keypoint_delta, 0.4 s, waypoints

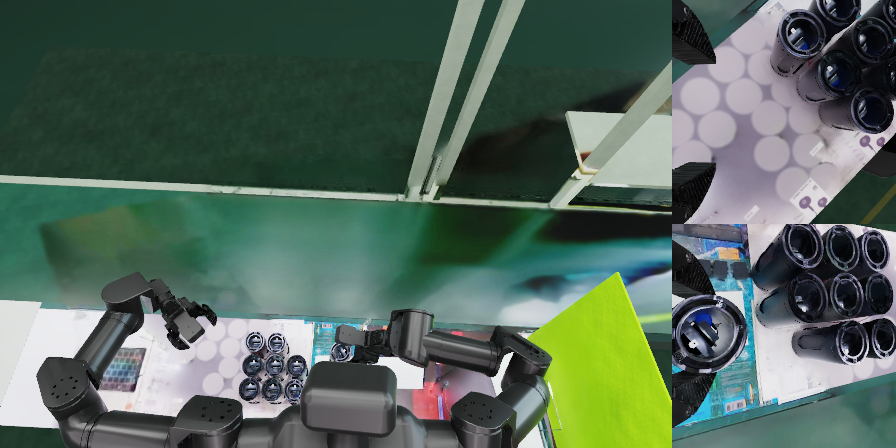R 33 1313 264, -50 86 5, 14 2 99, 61. L -396 1276 311, 18 97 -18, -70 0 -71, 86. Camera 1489, 1 88 48, 100 -1 0

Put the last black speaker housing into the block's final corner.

R401501586566502446472499408 L500500500503500503497499497
